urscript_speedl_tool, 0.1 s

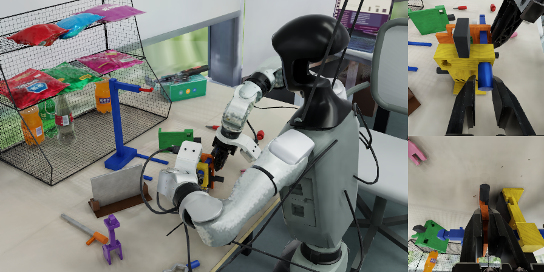R 35 634 977, -26 96 11, -34 1 -94, 8. L -14 623 904, 30 51 81, 94 -1 -34, 17. Camera 710, 0 49 87, 100 0 0

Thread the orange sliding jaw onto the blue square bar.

speedl(in_tool([0.003, 0.034, -0.001, 0.00, 0.00, 0.00]), a=5) # right
rq_move(255) # right
speedl(in_tool([0.000, 0.000, 0.000, -0.03, -0.01, 0.00]), a=5) # left
rq_move(255) # left
